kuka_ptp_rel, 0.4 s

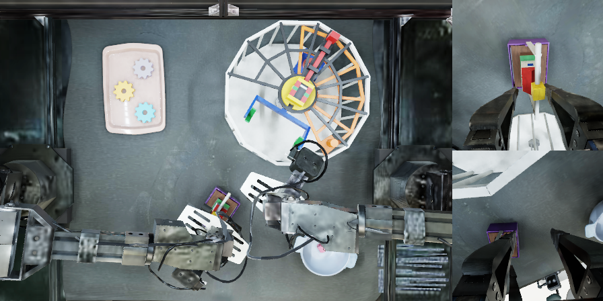R joints -1 4 14 1 71 123, -9 -101 144, -1 0 -100, -54 -84 1, 43. L joints -9 22 -7 0 74 114, -63 12 113, 1 1 -100, 55 83 1, 33. Camera 113 0 897, -3 -1 -100, 0 -100 1

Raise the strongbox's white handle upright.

R: GRIP(44.4)
L: PTP_REL {A1 -0.03, A2 0.04, A3 0.03, A4 0.00, A5 -0.13, A6 -0.04}
L: GRIP(31.5)
